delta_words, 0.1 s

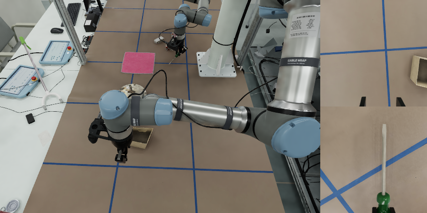R 133 946 1170, 4 98 19, -83 -7 55, 23. L -135 709 289, -4 100 -3, 11 4 99, 50. Camera 1002, 0 81 58, 100 0 0

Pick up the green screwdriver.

R left 10 up 13 near 23 tipnear 3 cw 9 tipleft 1 close 23 L right 0 close 1
